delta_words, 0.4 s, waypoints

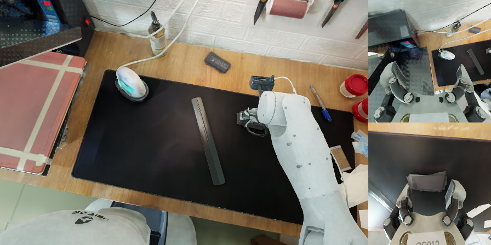R 241 752 262, 4 97 26, 99 -1 -11, 88. L -313 387 434, 19 84 51, 94 0 -35, 126. Camera 774, 0 95 31, 100 0 0

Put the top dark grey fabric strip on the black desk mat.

R left 1 down 4 ccw 1 open 1
